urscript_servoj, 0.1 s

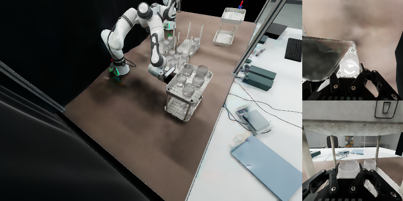R joints -108 -65 119 -129 -154 131 -137, 680 -530 127, 99 -13 -10, -13 -99 0, 68. L joints -27 28 -54 -125 33 136 -7, 94 -14 108, 0 0 -100, -100 10 0, 76. Camera 854 -1148 861, -37 44 -82, 83 56 -7
servoj([-1.8849, -1.1356, 2.0749, -2.2512, -2.6904, 2.2905, -2.3844]) # right
rq_move(57) # right
servoj([-0.4738, 0.4956, -0.9406, -2.1781, 0.5828, 2.3819, -0.1274]) # left
rq_move(35) # left

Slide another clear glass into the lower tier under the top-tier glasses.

servoj([-1.8945, -1.2116, 2.1093, -2.2197, -2.6426, 2.2833, -2.3610]) # right
rq_move(174) # right
servoj([-0.4742, 0.4908, -0.9407, -2.1786, 0.5851, 2.3825, -0.1309]) # left
rq_move(153) # left
